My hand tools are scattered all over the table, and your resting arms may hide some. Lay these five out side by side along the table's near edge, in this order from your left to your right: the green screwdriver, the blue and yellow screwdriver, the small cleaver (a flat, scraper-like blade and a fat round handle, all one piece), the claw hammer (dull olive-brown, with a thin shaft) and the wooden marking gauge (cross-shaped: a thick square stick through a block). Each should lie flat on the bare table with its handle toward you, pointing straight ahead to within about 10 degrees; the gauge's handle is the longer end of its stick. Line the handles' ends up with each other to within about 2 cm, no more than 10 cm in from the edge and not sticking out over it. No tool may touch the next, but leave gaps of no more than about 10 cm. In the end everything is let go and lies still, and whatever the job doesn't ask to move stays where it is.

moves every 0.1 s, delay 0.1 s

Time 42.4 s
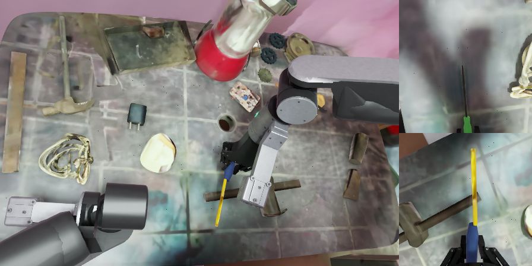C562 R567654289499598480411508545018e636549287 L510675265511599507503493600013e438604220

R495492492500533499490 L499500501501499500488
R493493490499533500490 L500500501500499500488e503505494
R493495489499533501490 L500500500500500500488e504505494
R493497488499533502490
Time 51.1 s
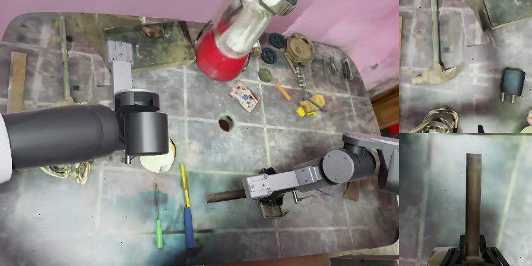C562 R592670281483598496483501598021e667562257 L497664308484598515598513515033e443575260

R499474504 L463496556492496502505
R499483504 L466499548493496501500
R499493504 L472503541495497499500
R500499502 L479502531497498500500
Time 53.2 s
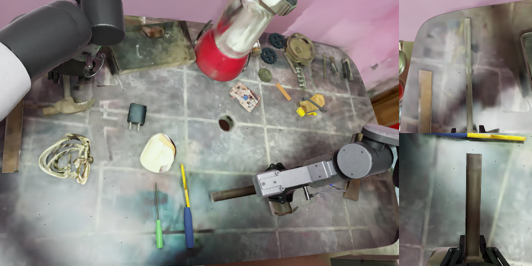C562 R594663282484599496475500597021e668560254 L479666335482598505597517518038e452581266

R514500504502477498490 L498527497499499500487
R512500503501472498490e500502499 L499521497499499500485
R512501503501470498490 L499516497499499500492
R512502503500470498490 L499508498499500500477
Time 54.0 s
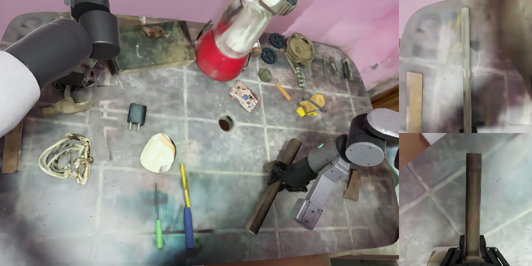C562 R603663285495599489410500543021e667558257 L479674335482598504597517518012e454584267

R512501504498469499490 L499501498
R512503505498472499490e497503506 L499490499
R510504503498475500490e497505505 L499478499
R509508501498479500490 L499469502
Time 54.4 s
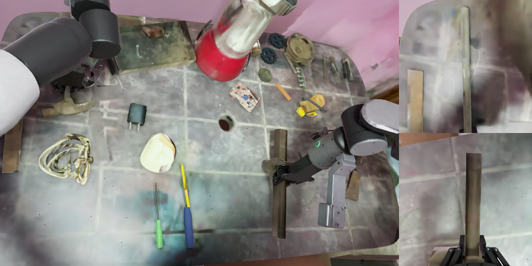C562 R607663286500599485400501506021e665558260 L479672334481598503597518518012e454583267

R508511500497481500490 L499466503
R506517500498489500490 L500479503
R505522500499496500490 L500492503
R504519497
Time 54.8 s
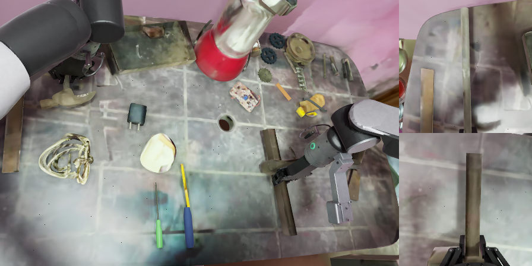C562 R609668287502599484401500484021e664559263 L479663334481598503597518518012e451580266

R503514497
R501508498499500499514
R502503498499500499513
R502501499500500499510
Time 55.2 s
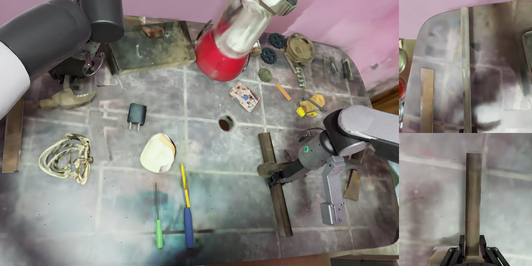C562 R609672287502599483401500483031e663561264 L479663334481598503597518518012e451580266

R503501499
R502501498
R502501498
R502501499
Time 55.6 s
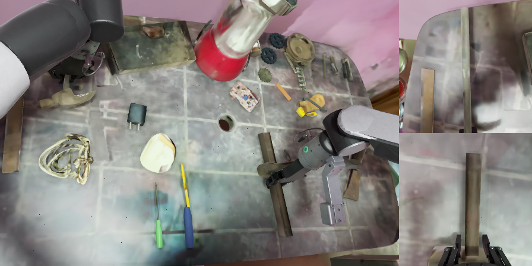C562 R609672287503599483401500483032e663561264 L479663335482598503597518518012e451580266

R502502499
R503502499
R503501499
R502501498
R502501498
R502501498
R502501498
R502501498
R502501499
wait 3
R501489500 L510497497502502498490
R502477500 L521495494503505497490
R513467509501502501500 L529494492507513494490
R525464516502503500500 L531494491509519492490
R541476524503508499509 L528494489508525495490e483493485
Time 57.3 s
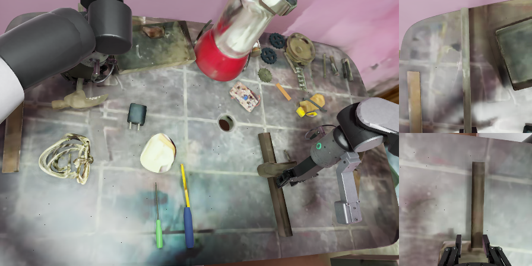C562 R614663287504598482401501485032e666559259 L487660333489599513599511506012e448579263

R550488527504512499509 L528494490507529498490e487492489
R556496527504515498512 L525495489503531502490
R554497526504515498507 L523495490500531505490
R553498526504515498510 L523495492499532507490
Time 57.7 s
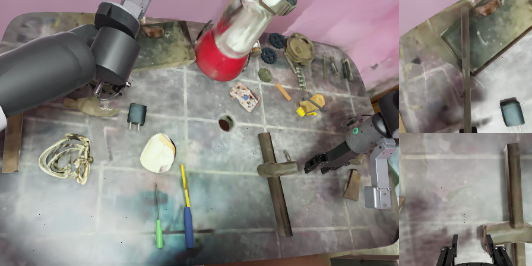C562 R634659296503599485400504500044e671558248 L497657329498597523593510466012e443577260

R553499525505515498507 L524495493499532508490
R554499525505515498511 L524496492498532508490e511472519
R554499524504515499507 L524496491497532508490e514455524
R554499525504515499510 L518492494497532510490
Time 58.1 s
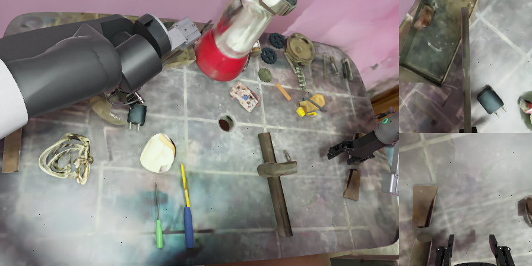C562 R656659305503599490402505521056e672559244 L507656326498598522566517427012e447571265

R556500524503515498507 L519492495497532510490
R551501522502510499507 L520494494497532508490
R546501521502506499500 L519494494496532506490
R534502515501504499500e494506516 L517494495496532505490e530453511
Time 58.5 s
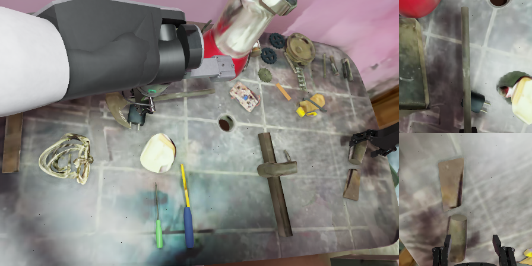C562 R679659315503600494408505539067e671559248 L518653322498598517518517403012e457552273

R524503511e494507514 L516494496496532504490e527463507
R511504505 L515494497497532502490
R503501502 L517496495496532500490
R499500502 L517498494496532500490
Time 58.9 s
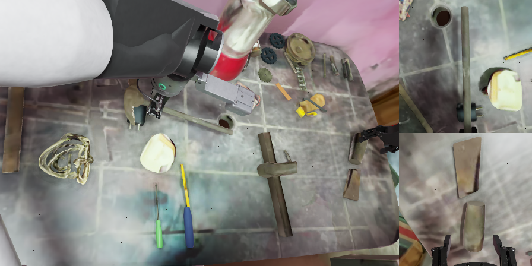C562 R686660317504600494409506540067e669561252 L526651319504599511470512405012e466540275

R499499502 L518498495497532500490
L519499495498532499490e503507504
R499499501 L519501495499531498490e500513504
R499499501 L522502492498530495490
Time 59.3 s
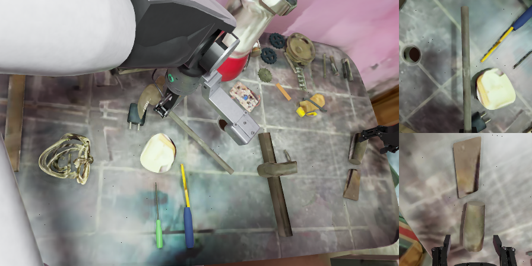C562 R686660317504600494409506540067e669561252 L533650318508599506433510426012e470539277

R499499501 L522502492498531495490
R499499501 L525501492500531495490
R499499501e498494504 L528501492501530495490
R499500501e498494504 L537502488500526497490e519515510
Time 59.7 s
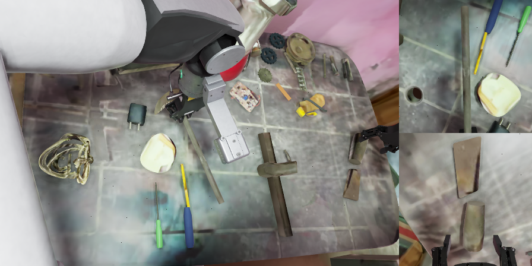C562 R686660317503600494409505540067e669560252 L543650314517599499408516463012e473542279

R499499503 L545503486501523500490e527518511
R498499503 L558508482500513499490
L564513480499504499490
L560522480
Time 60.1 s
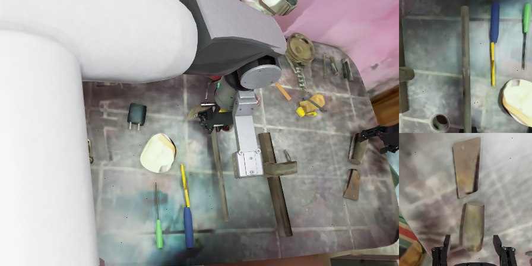C562 R686660317503600494409505540067e669559253 L565652308518598496402518487012e486550282

L555528481e538541505
L540534485e528547502
L532537485
L517535491
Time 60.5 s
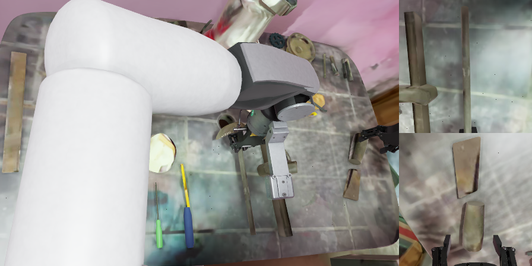C562 R686660317504600494409505540067e669559253 L581662303518598496402518488012e498562284

L507532495e506537495
L502524496
L503518494
L501509497500500500514
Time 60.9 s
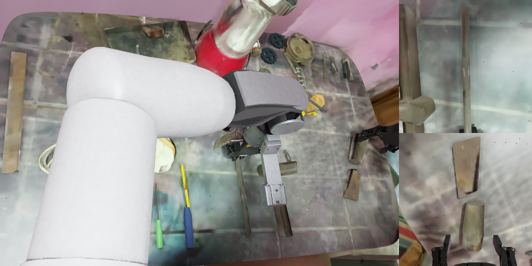C562 R686660317504600494409505540067e669559253 L584674302518598496402517488012e502573282

L501504498500500500512
L500503497499500501510e499506499
L499503497
L500502497
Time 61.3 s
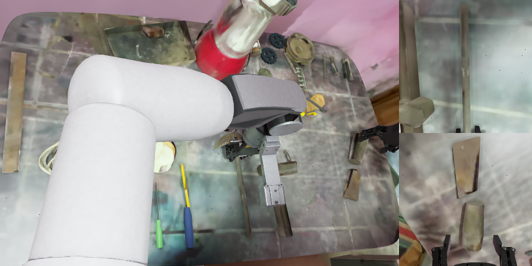C562 R686660317503600494409505540067e669559253 L584674302518598496402517488023e502575282

L499502498
L499502498
L499502498
L499502498
L499502498
L499502498
L499502499
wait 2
R499510500 L499487500
R498521499500502500500 L498474500
R500527496499502500490 L485460503501500499505
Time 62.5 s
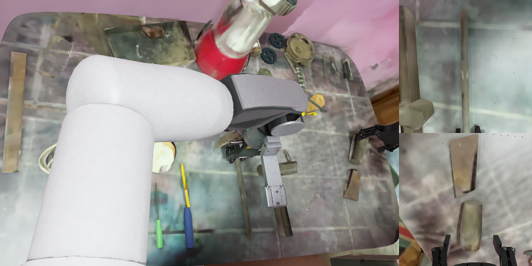C562 R685664318503600496409505541067e668560254 L584670301517598495402516487023e498573282

R502527495498500500490 L470455504502500499505e459478503
R502521496499500499487 L451462508504500501512e446478499
R502516496499500499492 L442472507505500501510
R501508497499500500460 L435479507506500501515
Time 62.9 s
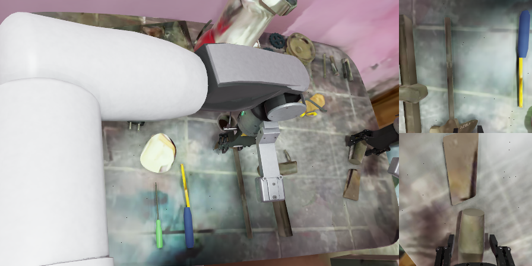C562 R684672318503600495409505541052e667562258 L566656303517599499402517489036e481564282

R502503498499500499460 L433482507507499502510
R502500499500501500460 L432488506507499502515
R502500499500501500460 L432492506507500502510
R502500499500501500460 L431493505507500502515
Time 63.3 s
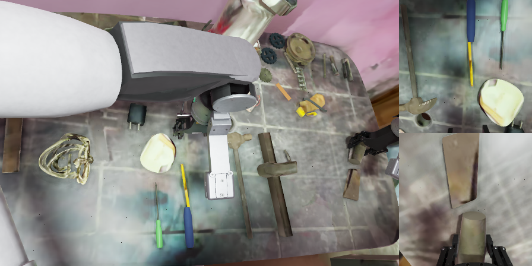C562 R684673318503600495409505541042e666562258 L539650307515598510402516490054e459557274

R502500499 L432491505507499502511
R502491499 L435491504505499502513
R502482499 L438492504504499501508
R501475500 L450493504
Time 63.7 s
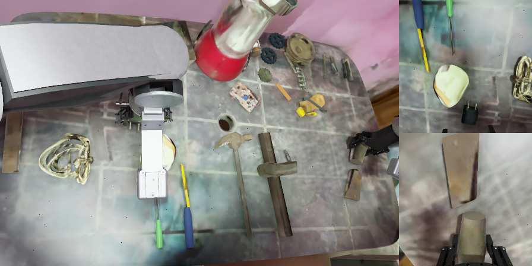C562 R685671317504600494409506541042e667562257 L516648310513598517401514492068e443553262

R500473501 L462495503
R500483502 L481497502
R500494502 L493499501
hold
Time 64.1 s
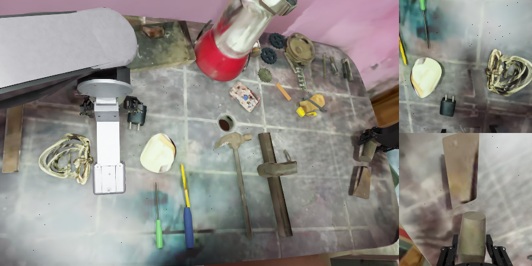C562 R685663317503600494409505542042e669559253 L504646311512597519401514491070e435552253

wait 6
R489496495
R478494490
R462491484
R453490479
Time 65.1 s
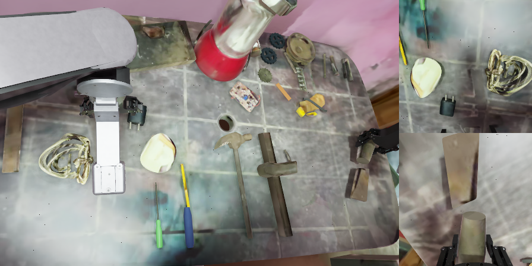C562 R677661313504600494410506543042e671559248 L503646311512597519401514491070e435552253

R443491476
R439493475501499502490
R437496474502498503490
R437499475503499503490
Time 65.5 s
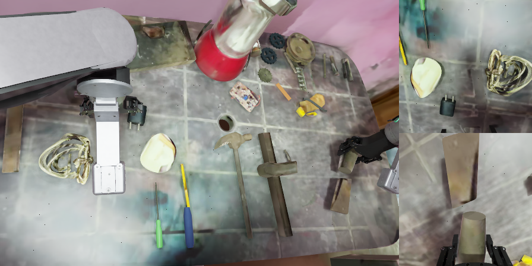C562 R653658304503600495409504542042e674560239 L503646311512597519401514491070e435552253

R437500474502499503490
R438500471502499503490
R445501472501508502490
R451502474499517502490
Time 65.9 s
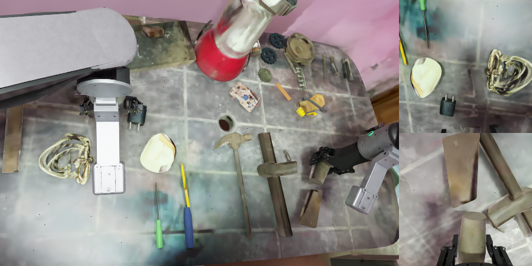C562 R629658294499600500412499548042e674560237 L503646311512597519401514491070e435552253

R461502479498523502490
R468501482498526501490
R474501485497529500490
R475501486497529501490
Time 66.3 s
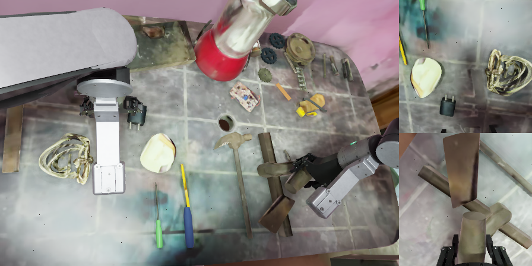C562 R615658288496600498439499579042e673560240 L503646311512597519401514491070e435552253

R477502487498529501490e497505510
R477501488497529500490e497507511
R476503485496529500490
R476503485496529500490
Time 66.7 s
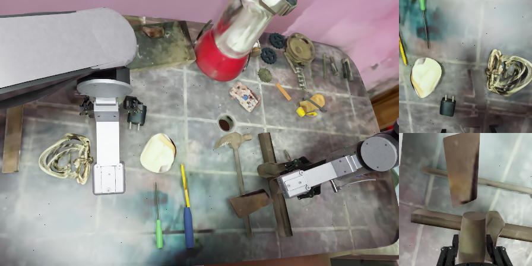C562 R607658284494600497475502597042e672561244 L503646311512597519401514491070e435552253

R478502486496528500490
R480501489497526500490
R483501489497522499490
R485502490497519499490
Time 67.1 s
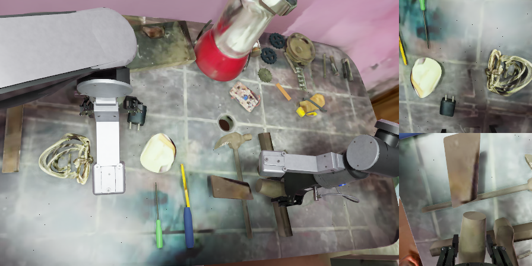C562 R598658280492600495517507598042e670563250 L503646311512597519401514491070e435552253

R486502491498517499490
R488501492498516499490
R488499495499517498490
R487500495498518498490
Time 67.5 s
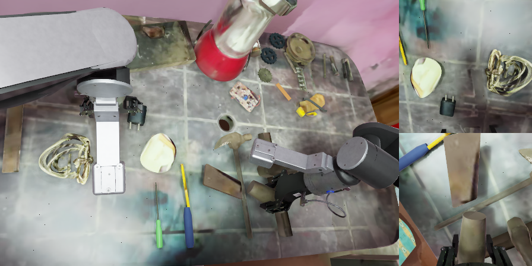C562 R592658276492599494546510588042e667565255 L503646311512597519401514491070e435552253

R483502490497522498490
R482502491497525498490e489499520
R481502489497526498490e487498521
R481500491498526497490
